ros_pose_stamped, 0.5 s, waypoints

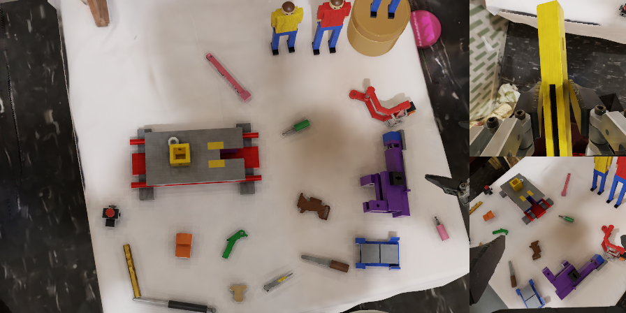R 293 -321 307, 51 57 -65, 65 -75 -15, 100. L 463 367 345, 34 -17 -92, -93 -21 -30, 24. Camera 107 33 1359, 23 -6 -97, -25 -97 0
right_pose: {position: {x: 0.2935, y: -0.3215, z: 0.3075}, orientation: {x: -0.861, y: -0.287, z: -0.364, w: 0.206}}
right_gripper: {position: 0.1004}
left_pose: {position: {x: 0.4627, y: 0.3671, z: 0.3445}, orientation: {x: -0.755, y: 0.626, z: -0.190, w: 0.043}}
left_gripper: {position: 0.0240}

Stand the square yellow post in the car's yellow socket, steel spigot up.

right_pose: {position: {x: 0.2934, y: -0.3214, z: 0.3074}, orientation: {x: -0.861, y: -0.287, z: -0.365, w: 0.206}}
left_pose: {position: {x: 0.3385, y: 0.3424, z: 0.3088}, orientation: {x: -0.822, y: 0.510, z: -0.247, w: -0.058}}
left_gripper: {position: 0.0000}
